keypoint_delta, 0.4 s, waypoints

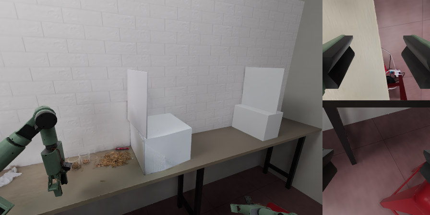R 430 753 647, 0 66 75, 100 -2 1, 75. L -422 509 524, 0 100 1, 22 1 -98, 50. Base. Camera 609, 0 29 96, 100 0 0

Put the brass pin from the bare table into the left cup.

R500500500 L500500500501500496499500504 B520495479
